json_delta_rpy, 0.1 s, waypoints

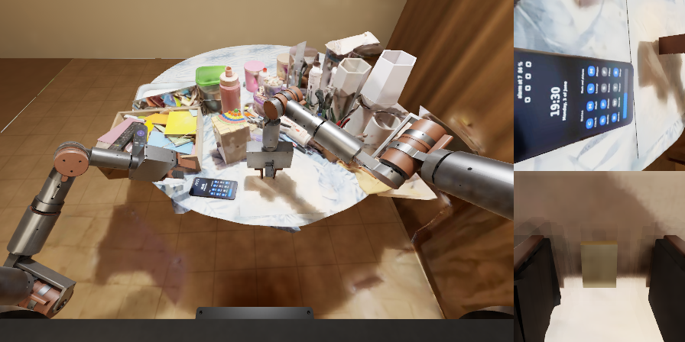R 629 -44 20, 1 0 -100, -1 100 0, 35. L 590 227 92, 29 -74 -61, -7 -65 76, 72. Base. Head 0 54. Camera 153 0 662, 61 -1 -80, 0 -100 1

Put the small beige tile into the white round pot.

{"right": {"rotation": {"roll": 0.1, "pitch": -0.1, "yaw": 0.1}, "grip": 0.37}, "left": {"position": {"x": 0.0, "y": 0.0, "z": -0.1}, "rotation": {"roll": 0.1, "pitch": 0.5, "yaw": 0.3}}, "base": {"forward": -0.1, "left": -0.1, "turn_left": -0.1}, "head": {"pan": 0.0, "tilt": -0.1}}
